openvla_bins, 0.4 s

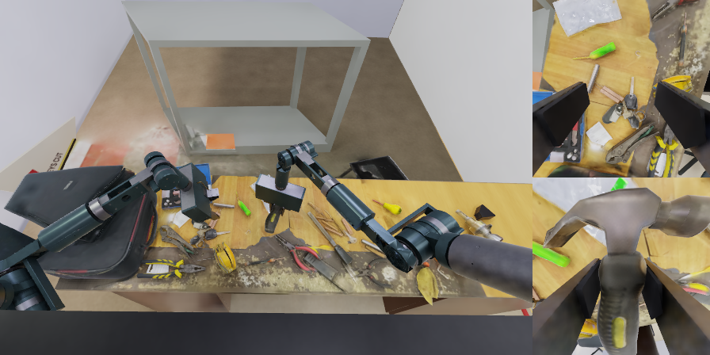R 40 114 899, -3 57 82, 94 30 -18, 34. L -171 97 823, 31 47 83, 24 80 -55, 65. Base. Camera 889, 3 -57 -82

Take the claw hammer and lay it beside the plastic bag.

135 118 124 125 162 175 0 128 128 128 128 128 128 203 128 128 128
